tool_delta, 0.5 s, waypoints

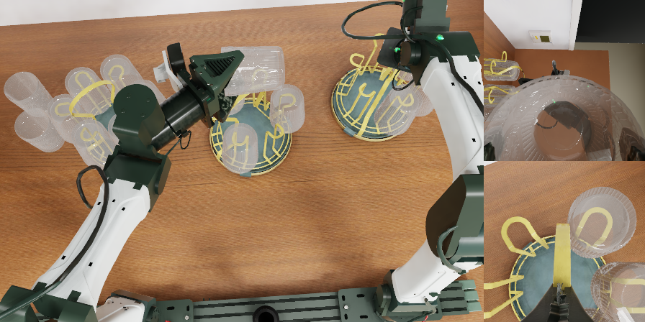R 310 689 474, 23 80 55, 93 -2 -36, 4. L -19 567 358, 77 0 63, 0 -100 0, 77. Camera 903, -2 94 34, 100 2 0

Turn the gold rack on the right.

R492485493535498453496 L500500500501500500458
